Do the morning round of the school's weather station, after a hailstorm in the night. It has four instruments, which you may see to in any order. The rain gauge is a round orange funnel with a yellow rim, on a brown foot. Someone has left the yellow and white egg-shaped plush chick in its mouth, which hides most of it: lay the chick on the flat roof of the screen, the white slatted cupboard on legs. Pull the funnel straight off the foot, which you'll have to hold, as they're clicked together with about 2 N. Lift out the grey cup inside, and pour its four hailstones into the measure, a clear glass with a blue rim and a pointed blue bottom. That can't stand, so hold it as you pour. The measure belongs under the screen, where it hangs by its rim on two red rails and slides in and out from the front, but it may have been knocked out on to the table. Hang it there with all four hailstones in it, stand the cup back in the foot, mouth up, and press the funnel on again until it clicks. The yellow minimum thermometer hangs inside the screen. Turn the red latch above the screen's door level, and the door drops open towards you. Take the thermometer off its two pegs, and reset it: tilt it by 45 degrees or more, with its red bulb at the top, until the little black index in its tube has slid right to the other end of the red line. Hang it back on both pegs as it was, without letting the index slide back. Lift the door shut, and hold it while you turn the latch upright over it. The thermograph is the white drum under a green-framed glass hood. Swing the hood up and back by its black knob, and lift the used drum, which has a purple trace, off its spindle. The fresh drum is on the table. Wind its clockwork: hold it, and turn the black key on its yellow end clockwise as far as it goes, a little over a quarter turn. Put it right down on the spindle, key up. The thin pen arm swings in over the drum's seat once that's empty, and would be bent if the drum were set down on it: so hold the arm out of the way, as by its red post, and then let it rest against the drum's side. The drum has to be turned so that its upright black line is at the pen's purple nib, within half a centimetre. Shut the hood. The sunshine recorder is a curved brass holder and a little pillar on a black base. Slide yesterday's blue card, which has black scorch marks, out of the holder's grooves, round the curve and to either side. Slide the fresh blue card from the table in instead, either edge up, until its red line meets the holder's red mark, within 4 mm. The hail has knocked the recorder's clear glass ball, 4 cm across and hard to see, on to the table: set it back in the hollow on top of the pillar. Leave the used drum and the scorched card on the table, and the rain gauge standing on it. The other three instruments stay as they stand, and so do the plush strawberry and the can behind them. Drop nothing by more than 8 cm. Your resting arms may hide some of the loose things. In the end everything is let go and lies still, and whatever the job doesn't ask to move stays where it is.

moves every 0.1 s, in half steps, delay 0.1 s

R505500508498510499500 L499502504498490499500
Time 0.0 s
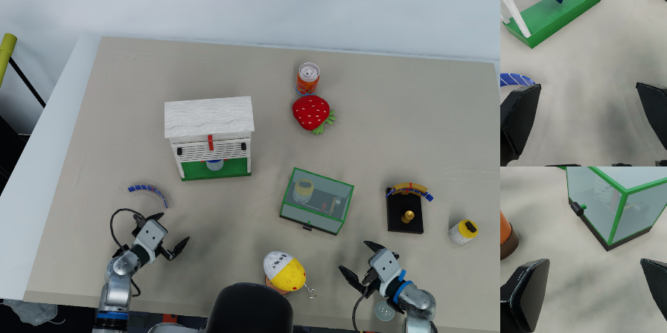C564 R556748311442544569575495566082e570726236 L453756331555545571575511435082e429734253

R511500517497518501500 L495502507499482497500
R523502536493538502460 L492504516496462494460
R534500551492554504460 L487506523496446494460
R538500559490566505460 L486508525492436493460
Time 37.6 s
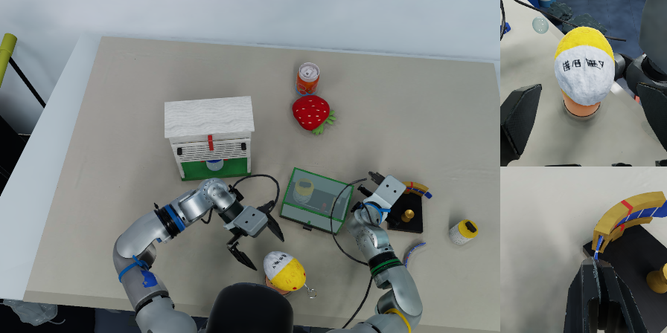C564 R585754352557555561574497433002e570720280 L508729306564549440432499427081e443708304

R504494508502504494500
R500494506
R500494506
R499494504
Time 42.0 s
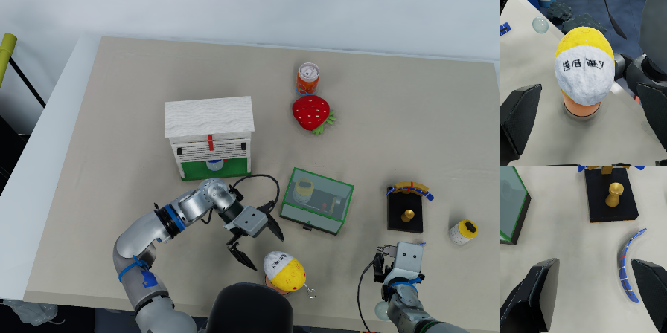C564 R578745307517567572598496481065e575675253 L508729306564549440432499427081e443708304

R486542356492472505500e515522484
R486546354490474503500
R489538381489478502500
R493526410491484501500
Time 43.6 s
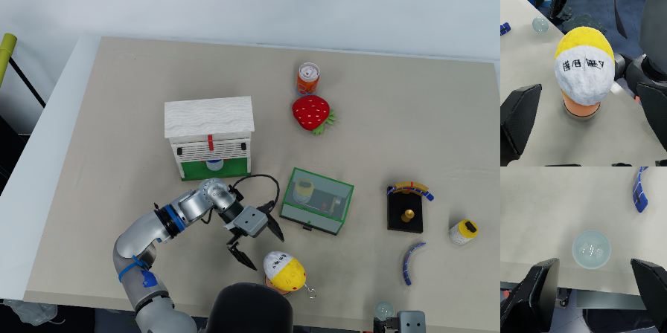C564 R575754277498571571600500502065e578681249 L508729306564549440432499427081e443708304

R500510504 L503504497
R500518511 L508508495
R499532521 L518516487
R501540532 L527526480
R501536530 L529530473
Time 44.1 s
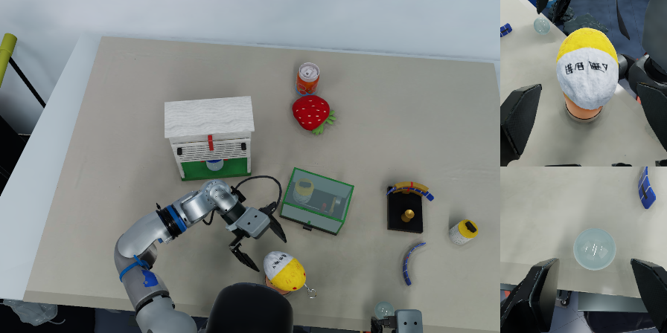C564 R574758278497571570600501502065e579684248 L510730305564549441432500426081e444708304

R505528527 L530532471
R504514517 L522526474
R502506511 L518520481
R502500507501500498495 L509512488499502502495
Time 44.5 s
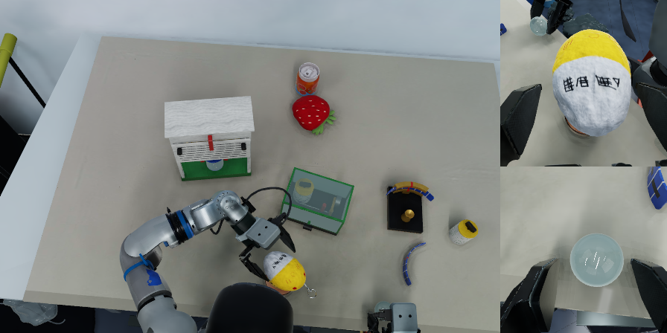C564 R574762282498572570600501502065e580687248 L515734301564549441432500426081e446711305

R502500507503500499495 L503508493499502502495
R502500507503500499492 L500504496499502502492
R501498509503500499492 L500504496499500502492
R499498508502500501492 L500504496499500502492
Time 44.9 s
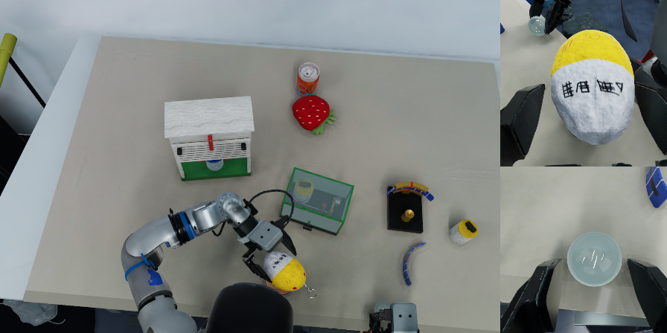C564 R575763282499572570600500502057e580687248 L515735300564549441432499427074e446711305

R500498504500500500492 L500502496500500500492
R499500502500500500492 L500502500500500500492
R500500500500500500492 L500502500500500500492
R500500500500500500492 L500502500500500500492
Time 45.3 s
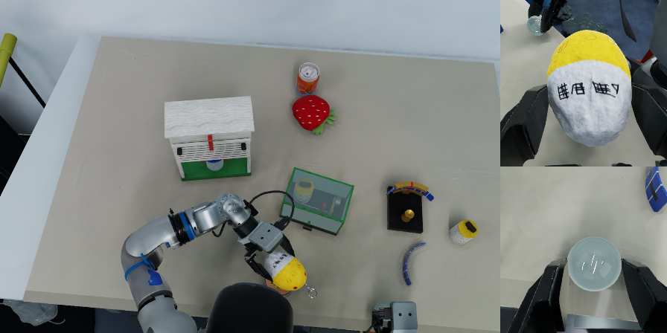C564 R575762282499571570600500502046e580687248 L515735300564549441432499427064e446711305

R500500500500500500494 L500502500500500500492
R500500500500500500495 L500502500500500500492
R500500500500500500495 L500500500500500500495
R500500500500500500506 L500500500500500500495
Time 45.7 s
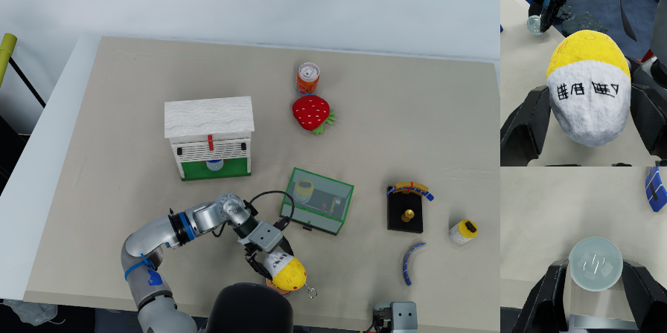C564 R575762282499571570600500502044e580687248 L515736300564549441432499427060e446711305

L500500500500500500506
hold
hold
hold
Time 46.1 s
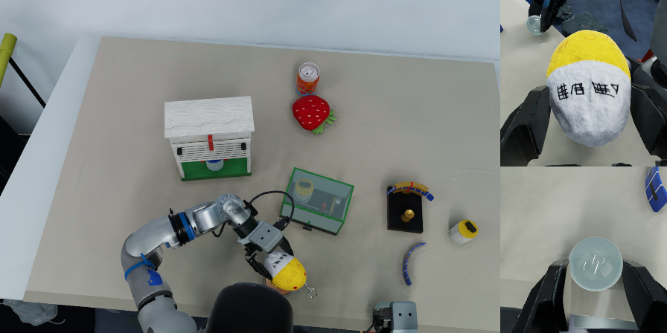C564 R575762282499571570600500502044e580687248 L515736300564549441432499427060e446711305

R500490500 L500490500
R500480500 L500478500
R504458512 L495452507498496499500
R509444527504500501500 L493428512499492497500
R520444555506502502500 L473414543500472496500
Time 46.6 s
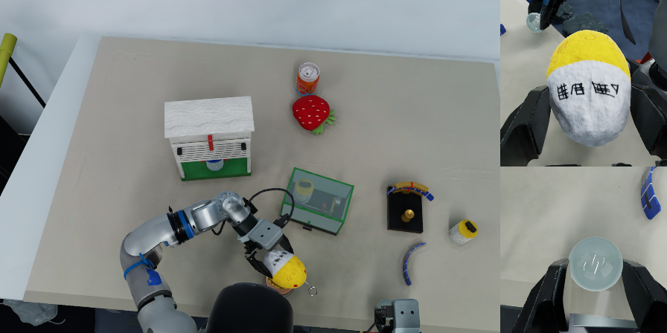C564 R575758283499572570600499503044e579683249 L515732301564550442433499425060e445709305

R524450577509502504500 L456410571500454494500
R532458591510502502500 L443412594499438491500
R533462594508502501500 L443412600500434489500
R536468599508502501500 L439416605500430489500
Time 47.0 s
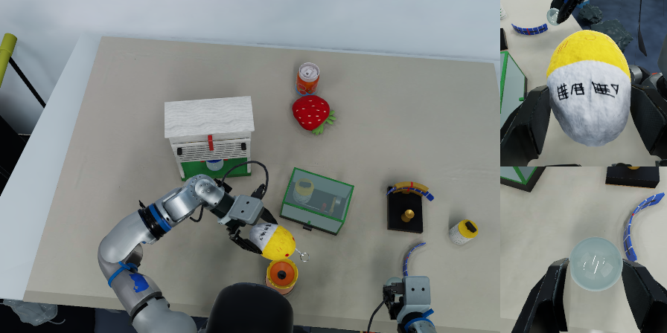C564 R579750296498568573600500502044e575677250 L507718313579549462456500410060e437701301

R540468603509502499500 L435418610502430490500
R542474605511500500500 L433426611502428490500
R541476607511500498500 L432432613502428490500
R544480610513500499500 L429438614500428489500
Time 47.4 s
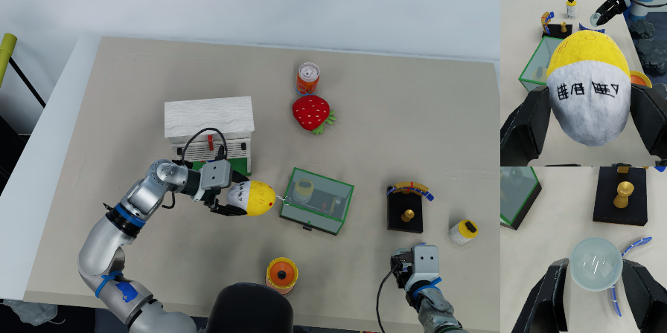C564 R585748312497566575600502502044e578681251 L496706332589546498497502400060e431695296

R545478613515500495500 L427442614500428489500
R549484608514500492500 L423450614499426491500
R551488603512500492500 L420456615501424492500
R548492578507502492500 L420462615501426492500e522496521
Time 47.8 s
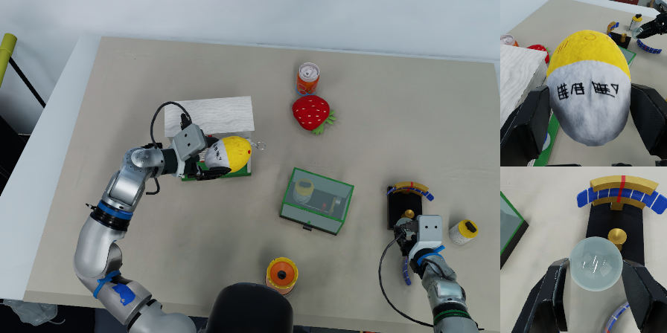C564 R589748330495561579600504503044e582697254 L484697352584542536539501408060e431691296

R542494554505504491500 L421470614501426492500e530496528
R531490525505504493500 L449478607502440494500
R516488515504502495500 L474490597501456496500
R509480510506500496500 L500500573500476500500
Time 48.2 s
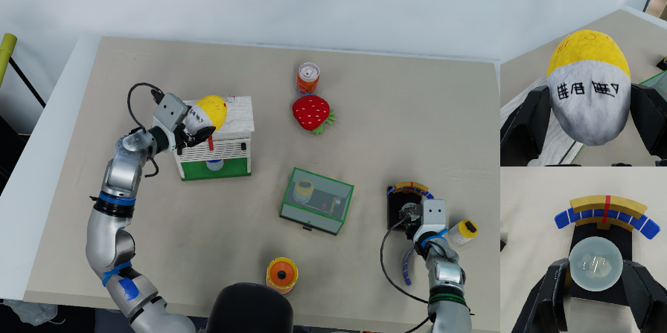C564 R595750338498561579600501502044e582705261 L475693370566538565571499429060e437690300

R504478512507500498500 L504506553499486502500
R501476513509500499500 L500504528501494503500
R501476513509500499500 L500500513
R501476513509500499500 L495494502
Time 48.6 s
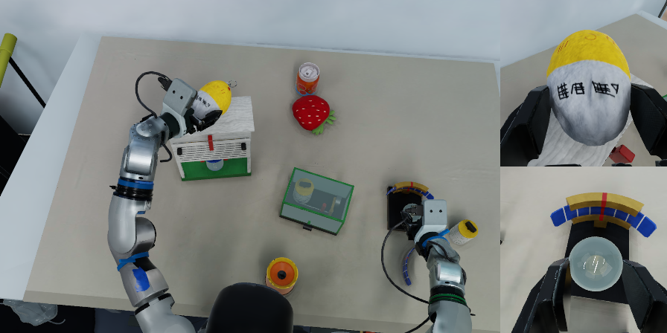C564 R595750338498561579600500502044e582705261 L477695379561539569576498435060e445689305

R503482510 L500494500
R502488505 L500494500
R501494503 L500494500
L500494500
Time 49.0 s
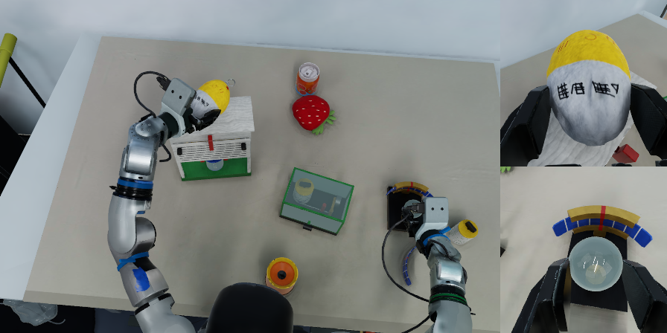C564 R595748339498558581600500502044e582705261 L476695379560539570576498435060e445689305

L500494500
hold
hold
hold
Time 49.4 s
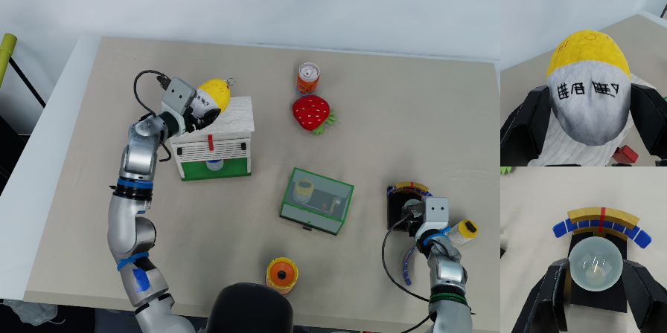C564 R595747339498558581600500502044e582705261 L476694379560538570576499435060e445689305

hold
R503506499 L500506500
R503510499 L500510500
R503518499 L501518498
R501526498 L503524499
R500528496 L503522499
